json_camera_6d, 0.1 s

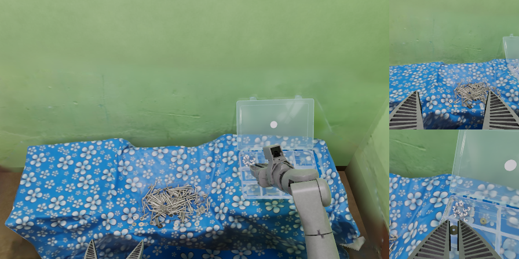R 215 135 1161, -22 -3 98, 95 -23 20, 13. L -204 303 856, 1 -42 91, 100 1 -1, 119. Camera 1098, -2 -66 -75
{"right": {"position": [0.215, 0.135, 1.161], "rotation": [-0.215, -0.974, -0.076, 0.953, -0.226, 0.203], "gripper": 0.013}, "left": {"position": [-0.204, 0.303, 0.856], "rotation": [0.006, -0.908, -0.419, 1.000, 0.010, -0.007], "gripper": 0.119}}

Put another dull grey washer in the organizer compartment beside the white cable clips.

{"right": {"position": [0.240, 0.114, 1.171], "rotation": [-0.208, -0.975, -0.079, 0.957, -0.219, 0.192], "gripper": 0.007}, "left": {"position": [-0.204, 0.303, 0.856], "rotation": [0.006, -0.908, -0.419, 1.000, 0.010, -0.007], "gripper": 0.119}}
